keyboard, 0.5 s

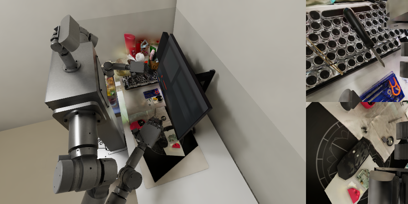R -18 833 363, -1 96 28, -86 14 -50, 61, tips -61 -57 143, -75 -127 142, -51 -144 139, -6 -90 63. L -75 872 826, 2 100 -6, 91 1 41, 71, tips -58 72 136, -72 151 129, -49 176 130, -11 105 32. Camera 973, 0 82 57, 100 0 0

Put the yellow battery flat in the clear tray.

L> a1 f3 s30 k4 e4 j1 z7 thumb 0 -2 1 index -2 3 1 middle -2 3 0
